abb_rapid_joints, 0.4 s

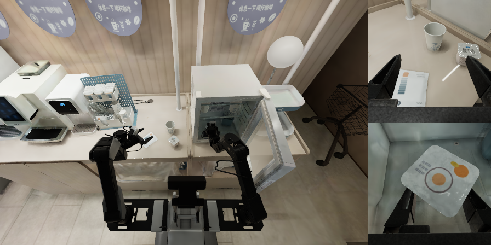R joints 22 142 -64 -45 -21 10, 542 -186 86, 89 -4 -45, -5 -100 0, 56. L joints 6 130 -41 -66 -46 13, 458 254 167, 72 -64 -26, -67 -75 0, 90. Camera -113 -4 965, 64 1 -77, 0 -100 -2
T_ROB_R: MoveAbsJ [21.6,142.2,-64.1,-45.4,-21.1,10.2], vmax, fine, tool0;
T_ROB_R: g_MoveTo 56.1;
T_ROB_L: MoveAbsJ [5.8,129.6,-41.2,-65.8,-46.2,13.3], vmax, fine, tool0;
T_ROB_L: g_MoveTo 90.0;

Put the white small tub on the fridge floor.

T_ROB_R: MoveAbsJ [21.4,142.2,-64.5,-45.2,-21.0,10.1], vmax, fine, tool0;
T_ROB_R: g_MoveTo 91.4;
T_ROB_L: g_MoveTo 91.4;
